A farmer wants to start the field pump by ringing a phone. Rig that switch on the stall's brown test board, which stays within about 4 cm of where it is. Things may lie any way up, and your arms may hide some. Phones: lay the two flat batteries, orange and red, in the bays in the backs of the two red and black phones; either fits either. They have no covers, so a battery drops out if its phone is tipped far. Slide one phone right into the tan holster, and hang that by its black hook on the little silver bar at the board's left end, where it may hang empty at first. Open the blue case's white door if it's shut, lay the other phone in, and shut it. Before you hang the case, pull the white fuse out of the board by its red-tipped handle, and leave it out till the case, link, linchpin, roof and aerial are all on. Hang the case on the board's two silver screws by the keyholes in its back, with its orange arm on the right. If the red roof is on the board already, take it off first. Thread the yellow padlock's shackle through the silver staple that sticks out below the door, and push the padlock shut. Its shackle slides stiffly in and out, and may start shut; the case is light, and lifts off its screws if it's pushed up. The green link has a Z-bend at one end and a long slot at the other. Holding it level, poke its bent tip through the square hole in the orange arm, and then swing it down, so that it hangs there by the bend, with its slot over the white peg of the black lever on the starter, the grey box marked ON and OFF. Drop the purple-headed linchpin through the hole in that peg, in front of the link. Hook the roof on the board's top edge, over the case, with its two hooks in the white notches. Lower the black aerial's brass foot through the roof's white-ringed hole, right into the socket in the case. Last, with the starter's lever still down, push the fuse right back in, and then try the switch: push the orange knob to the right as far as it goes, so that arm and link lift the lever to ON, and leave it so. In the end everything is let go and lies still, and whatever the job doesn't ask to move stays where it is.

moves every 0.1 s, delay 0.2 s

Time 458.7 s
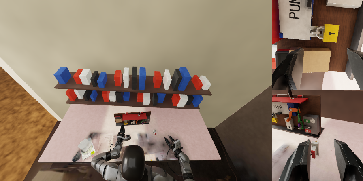C545 R570719331454512588589503546031e584701246 L480737359516503599510599496059e438728289

R492512507496502498500 L498497498499501495500
R490513508496502498500 L498498497498502494500
R490514508495502498500 L498497497498502494500
R490515507495502498500 L498497497498502493500
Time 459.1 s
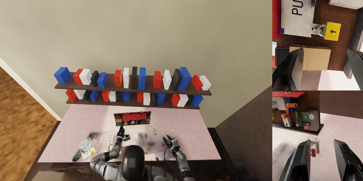C545 R568723334456516588590504544031e585702248 L479736358517503598516599494059e437727287

R490515507495502497500 L498496497498501493500
R490515507495502497500 L497497497498501493500
R492511505497501498500 L498497498499501495500
R492511505497501498500 L499497499499501495500
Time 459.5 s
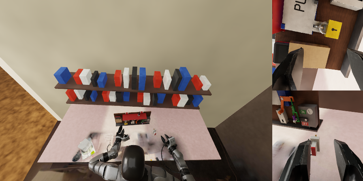C545 R565727337460521589591505540031e586703251 L478736358519505598523597491059e435726285

R492512506496502497500 L500497498498502495500
R490514507495503497500 L500498498497502494500
R490514506495502497500 L500498498497502494500
R491514506495502497500 L500498498496502494500
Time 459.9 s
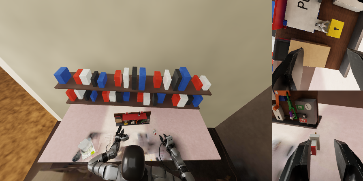C545 R563731340463526589593504537031e587704254 L477735357520506598528595489059e434725284

R492513505495502497500 L500498497497502494500
R492512505496502497500 L500498498497502495500
R492510504497501497500 L501499498497502495500
R493509503497501497500 L500499498497501496500
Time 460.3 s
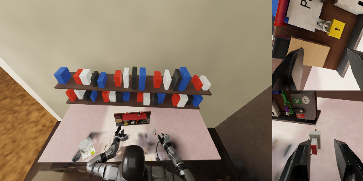C545 R561735343468532589594504533031e587706258 L477734357523508597534593484059e433724282

R493508502497502498500 L501499498497501496500
R493507502498502499500 L500499498498501496500
R493506503498501499500 L500500498498502496500
R494505502498501499500 L500500498498502496500
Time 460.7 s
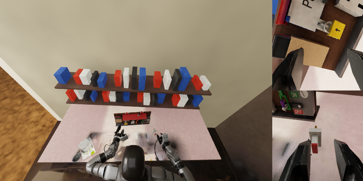C545 R559738344471536589595503530031e587707260 L476734356524510597538591482059e432724282

R494505502 L500499499498501497500
R494504501499501499500 L499500499497500498500
R494503502 L500501499497501498500
R494503502499501499500 L500500499498501498500
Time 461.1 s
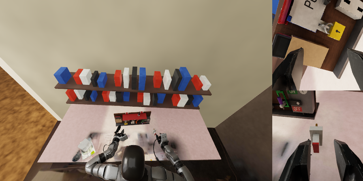C545 R558740345473538589596503528031e587709262 L476734356526510596540589480059e432723281

R494503502499500499500 L500500499498501497500
R494503502499500498500 L499501499498501497500
R494503502499500499500 L500500499498501497500
R494503502499501499500 L500500499498501498500
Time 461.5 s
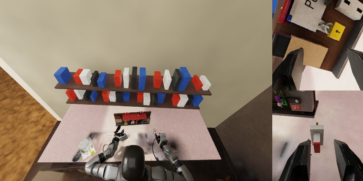C545 R557741345475540588597502526031e587710263 L476733356527511596542588478059e431723281

R494503501 L499501499498500498500
R494502502499500499500 L499500499498501498500
R494502502 L500500499498501497500
R495500501
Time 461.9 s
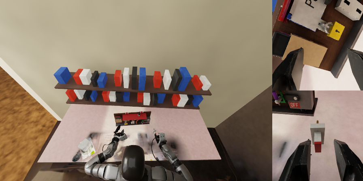C545 R556743346477542588597502524031e586711264 L476733356527512595544587476059e431722280

R496500500
R497498501
R497498501
R496498501
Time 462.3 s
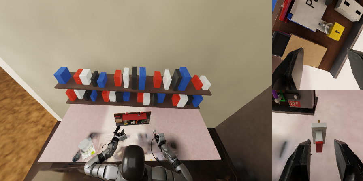C545 R556743346478542588597502524031e586712265 L476733356528513595545586475059e431722280

R497498501
R497498500
R498499500
hold
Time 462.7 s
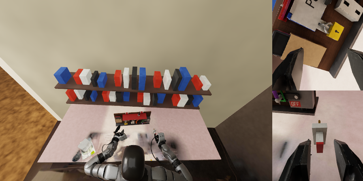C545 R555743346477542588597502524031e586712265 L476733356528513595546585474059e431722280

hold
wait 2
R498508505
R497514509
R499518509
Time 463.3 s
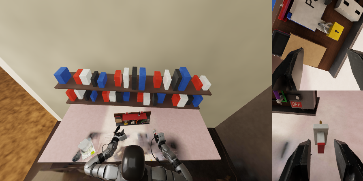C545 R554743347477541588597502525031e586713266 L476733356528513595546585474059e431722280

R500517506
R500512504
R500509504
R500508504
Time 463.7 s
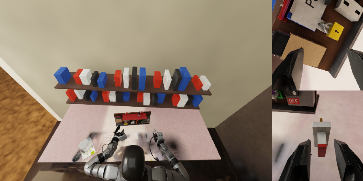C545 R554748350478542588597502524031e584717268 L476733356528513595546585474059e431722280

R499507504
R500506503
R500505503
R500504503
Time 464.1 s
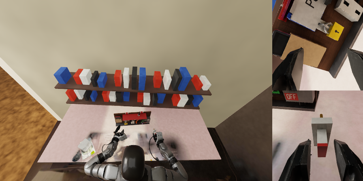C545 R554751351478543588597501524031e583719269 L476733356528513595546585474059e431722280

R499504504
R499502503
hold
hold
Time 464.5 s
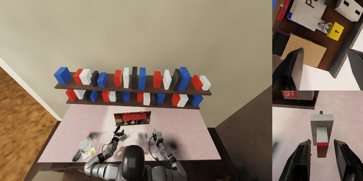C545 R554753352478543588597501524031e582720270 L476733356528513595546585474059e431722280

hold
hold
R500499500501500500468
R500499500500500499468
R500500500500500499483
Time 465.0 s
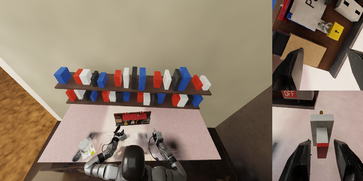C545 R554753352478542588597501524017e582720270 L476733356528513595546585474059e431722280

R500500500500500500488
R500500499500500500488
R500500499500500500488
hold
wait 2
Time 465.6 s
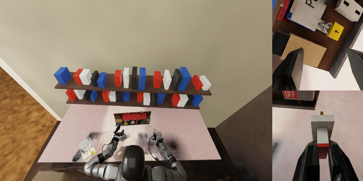C545 R553753352478542588597501524012e582720270 L476733356528513595546585474059e431722280

hold
R499494500 L500498499499500498500
R498488500 L499496498497500495500
R497484500 L498496498496501493500
R496482501 L498495498496501493500
R496481502 L499494499497501493500
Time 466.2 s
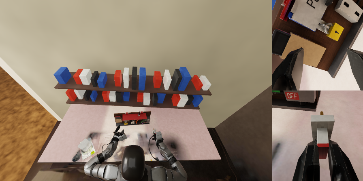C545 R553751352478542588597500525012e583719270 L476733355529515595548583472059e430722279

R497485502 L499495499498501494500
R492491501 L499496499498501494500
R487496501501501501490 L498496499497501495500
R483498501502501502490 L497496499497500495500
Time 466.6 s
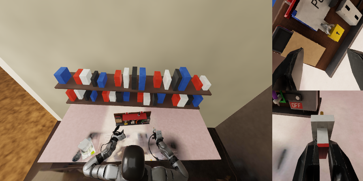C545 R552745352478542588597500525012e584718272 L475731354532516593555577468059e430721277

R482501500 L498496499497501494500
R483501501 L499496498497501494500
R482500501501499500490 L498496499497501494500
R482501500501499500490 L497496499497501495500
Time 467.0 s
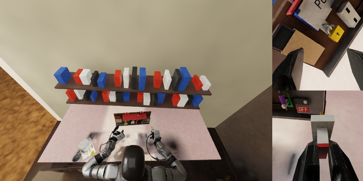C545 R546745352478541589597502523012e582720273 L475730354533518593559573465059e429720276

R482501500502500501490 L498496499497501494500
R482500500 L496497499497501495500
R481500500 L496497499497500495500
R481500500502500500490 L495497499498500495500
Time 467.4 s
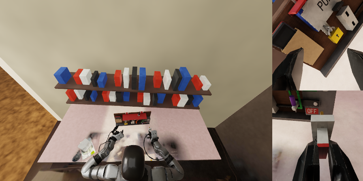C545 R540745353478539589597502523012e579724276 L474729353537519591563567460059e428719275

R481500499 L495497499497500494500
R481500499502500500490 L496497499497501494500
R481499500 L495496500497501495500
R483500500502499501490 L495497500498500496500e497493498
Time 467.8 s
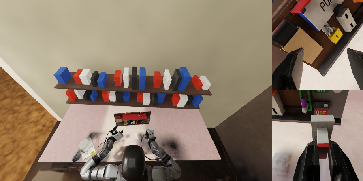C545 R535745353478537590597502522012e577726278 L473728352538520590566562458059e428718273

R483500499 L494498499498500496500
R483500499 L493498499497500495500
R481499500501500501490 L492497499497500494500
R481500499501500500490 L493497499498500494500
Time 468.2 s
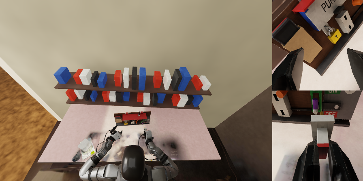C545 R529745353478535591597503523012e573730280 L472727352541521589569557455059e427717272

R481501498501501500490 L493497499498500494500
R481500498 L493497499498500494500
R480500499501500500490 L492497499497500494500
R483500499 L493497499497500495500
